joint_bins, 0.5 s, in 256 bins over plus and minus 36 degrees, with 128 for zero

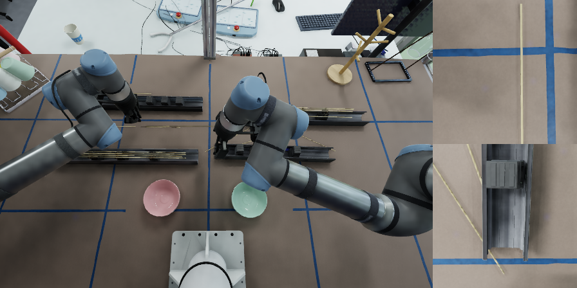R joints 33 -49 98 -86 116 162, 426 -32 155, 0 24 -97, -100 1 1, 88. L joints -48 -122 -87 -97 -122 -142, 564 292 87, 0 0 -100, 100 -1 0, 15. Camera 164 -16 808, 37 -2 -93, -1 -100 2

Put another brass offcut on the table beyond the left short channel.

128 128 128 128 128 128 254 137 126 155 99 133 122 41
